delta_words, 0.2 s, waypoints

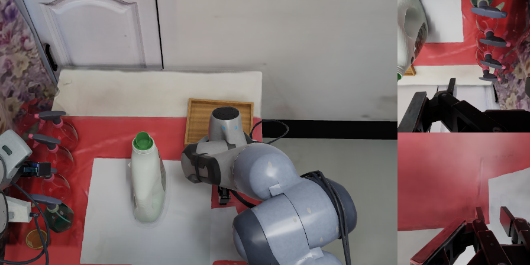R 72 1378 586, 2 96 -26, 4 -26 -96, 29. L -399 1025 512, 4 88 48, -100 3 3, 87. Camera 1420, 0 86 51, 100 0 0

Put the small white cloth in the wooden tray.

R right 4 down 6 near 8 tipaway 0 close 1 L open 1
